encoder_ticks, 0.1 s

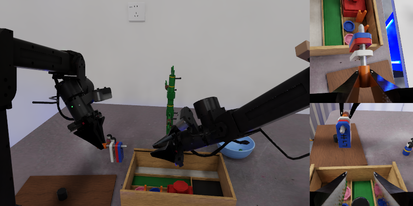R joints 35 103 60 6 -47 -32, 299 56 133, 2 91 -42, 100 -1 2, 35. L joints -2 99 84 -86 33 89, 270 202 156, -22 -53 -82, -97 1 25, 13. Camera -195 -17 478, 92 14 -38, 15 -99 0
2446,3217,2731,2115,1514,1681,35,2026,3178,2998,1064,2420,3062,13

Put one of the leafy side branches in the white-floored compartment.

2324,3233,2780,1930,1419,1504,35,1960,3144,2946,1135,2422,2975,0
